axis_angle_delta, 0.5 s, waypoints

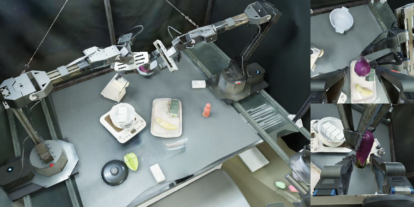R 116 -47 241, 22 77 -60, 90 8 43, 25. L 105 -16 256, 24 -58 -78, -51 -76 40, 49. Camera -617 302 1005, 55 -29 -78, -46 -89 0

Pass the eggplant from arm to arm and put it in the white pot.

right gripper: 0.0
left position: 0.5 -0.2 0.4; rotation: -0.73 -0.51 0.46 1.1; gripper: 4.8
